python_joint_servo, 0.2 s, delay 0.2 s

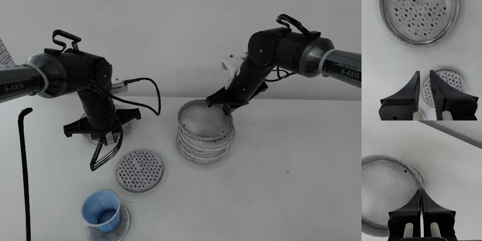R joints 25 121 -102 0 58 -1, 448 -94 112, 28 13 -95, 41 -91 0, 2. L joints -15 106 -75 4 56 -42, 369 211 77, 14 6 -99, 39 -92 0, 16. Camera 23 48 496, 70 -3 -71, -1 -100 3
right.servo_j([0.435, 2.107, -1.775, 0.003, 1.005, -0.011])
right.gripper.move(0.002)
left.servo_j([-0.255, 1.848, -1.317, 0.074, 0.985, -0.732])
left.gripper.move(0.016)

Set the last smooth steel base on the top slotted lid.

right.servo_j([0.433, 2.113, -1.762, 0.007, 0.985, -0.011])
right.gripper.move(0.000)
